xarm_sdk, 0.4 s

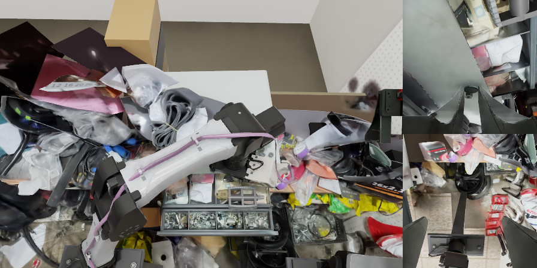R 273 -347 1467, 49 2 -87, 4 -100 -1, 87. L 241 9 1311, 3 -3 -100, -96 29 -4, 15. Camera -8 46 1953, 47 2 -88, 5 -100 1
right.set_servo_cartesian([272.5, -347.4, 1466.7, -179.6, -29.2, 2.0])
right.set_gripper_position(850)
left.set_servo_cartesian([241.0, 9.3, 1311.0, -177.6, -1.1, -106.9])
left.set_gripper_position(149)

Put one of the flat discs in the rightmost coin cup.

right.set_servo_cartesian([272.7, -347.3, 1466.8, -179.6, -29.3, 2.0])
left.set_servo_cartesian([242.9, 5.7, 1333.1, -176.7, -1.2, -106.9])
left.set_gripper_position(86)
